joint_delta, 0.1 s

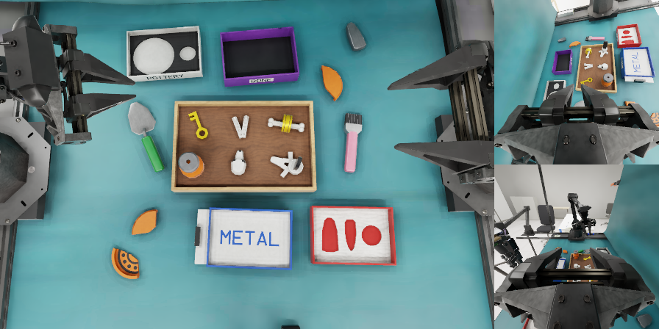R joints -1 -55 68 0 -12 0, -2 -178 307, -1 100 -2, 100 1 0, 64. L joints 18 -39 61 -10 14 26, 86 174 194, 21 -78 -58, -97 -12 -20, 15. Camera -128 -3 673, 20 0 -98, -2 -100 0

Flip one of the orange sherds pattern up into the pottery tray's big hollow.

L545571456482551547499
